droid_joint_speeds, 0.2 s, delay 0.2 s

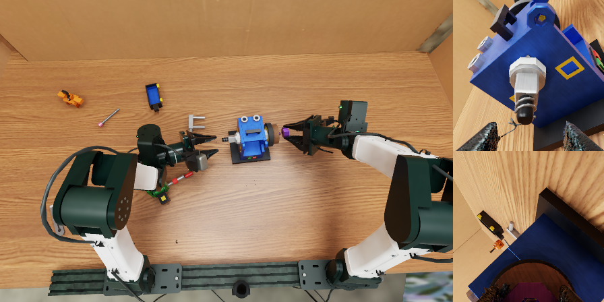R joints -5 107 52 -4 -53 75, 393 -159 89, 40 75 -52, -72 -10 -69, 28. L joints -6 116 36 56 65 66, 355 65 95, 29 -94 -17, -71 -10 -69, 35. Camera 62 39 785, 37 -2 -93, -3 -100 1

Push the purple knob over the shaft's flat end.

[0.00, 0.00, 0.00, 0.00, 0.00, -0.01, 1.00, -0.16, 0.13, 0.16, 0.06, -0.08, -0.08, 0.62]
